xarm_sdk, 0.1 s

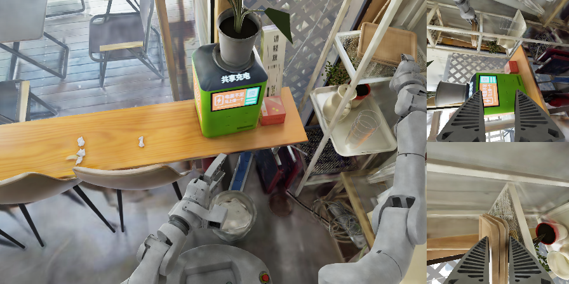R 704 -787 335, 78 -47 -41, -37 18 -91, 41. L 435 -86 295, 74 -59 -32, -32 10 -94, 68. Camera 47 7 1182, 47 -8 -88, -17 -99 0
right.set_servo_cartesian([704.3, -786.5, 334.7, -114.1, -1.7, -120.3])
right.set_gripper_position(290)
left.set_servo_cartesian([435.0, -85.7, 295.3, -108.7, -6.4, -126.2])
left.set_gripper_position(479)

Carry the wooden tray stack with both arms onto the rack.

right.set_servo_cartesian([705.0, -786.4, 334.5, -114.6, -1.8, -120.3])
right.set_gripper_position(348)
left.set_servo_cartesian([435.1, -85.6, 295.4, -108.7, -6.4, -126.1])
left.set_gripper_position(483)
